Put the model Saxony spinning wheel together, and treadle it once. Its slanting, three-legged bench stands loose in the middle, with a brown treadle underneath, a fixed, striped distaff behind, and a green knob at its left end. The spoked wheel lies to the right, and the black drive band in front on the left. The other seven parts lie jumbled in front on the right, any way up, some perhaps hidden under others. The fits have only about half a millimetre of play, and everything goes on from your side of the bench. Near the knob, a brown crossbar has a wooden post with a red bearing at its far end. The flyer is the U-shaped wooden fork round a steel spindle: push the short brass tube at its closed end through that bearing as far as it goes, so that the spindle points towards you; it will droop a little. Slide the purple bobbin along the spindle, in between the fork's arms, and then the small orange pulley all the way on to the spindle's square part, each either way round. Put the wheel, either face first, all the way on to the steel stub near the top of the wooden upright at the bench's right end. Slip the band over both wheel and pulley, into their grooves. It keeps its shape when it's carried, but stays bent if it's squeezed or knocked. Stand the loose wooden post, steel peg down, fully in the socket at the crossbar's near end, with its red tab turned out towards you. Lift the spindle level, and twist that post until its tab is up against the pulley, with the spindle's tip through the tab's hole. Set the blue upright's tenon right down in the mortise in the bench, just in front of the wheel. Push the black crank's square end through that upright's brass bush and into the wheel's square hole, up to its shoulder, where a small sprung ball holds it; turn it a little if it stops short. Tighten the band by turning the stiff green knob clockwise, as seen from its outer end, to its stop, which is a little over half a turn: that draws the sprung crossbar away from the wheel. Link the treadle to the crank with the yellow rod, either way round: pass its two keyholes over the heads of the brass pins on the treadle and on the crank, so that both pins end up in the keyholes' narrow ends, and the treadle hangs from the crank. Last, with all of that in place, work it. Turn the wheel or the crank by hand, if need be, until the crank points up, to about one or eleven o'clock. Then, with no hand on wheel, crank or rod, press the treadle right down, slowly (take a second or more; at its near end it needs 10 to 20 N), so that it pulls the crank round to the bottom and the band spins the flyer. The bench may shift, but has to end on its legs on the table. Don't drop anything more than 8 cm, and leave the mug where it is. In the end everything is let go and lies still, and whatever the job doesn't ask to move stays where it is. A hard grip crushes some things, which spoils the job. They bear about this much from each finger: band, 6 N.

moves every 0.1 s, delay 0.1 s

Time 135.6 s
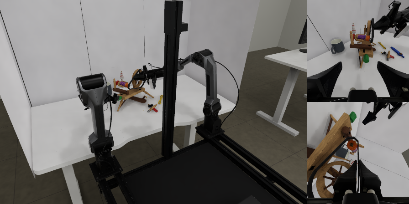C530 R472626548402520502481408465003 L441638511527541587595501470100

R498502500
R498502500
R498502499
R498501500
hold
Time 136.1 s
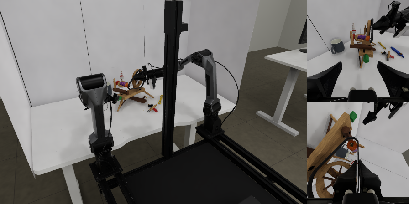C530 R472626548402520502480408465003 L441638511527541587595501470100

hold
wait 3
R499500500
R497500500
R496499501
